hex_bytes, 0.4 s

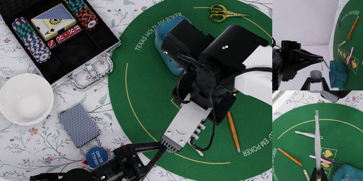R 154 746 247, -3 100 -5, -82 0 58, 6. L 84 741 172, 86 0 50, 0 100 0, 17. Camera 879, 5 93 36, 100 -5 0

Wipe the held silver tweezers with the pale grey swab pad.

72786C80D7ED7F4B60F80800800800800800800D6B
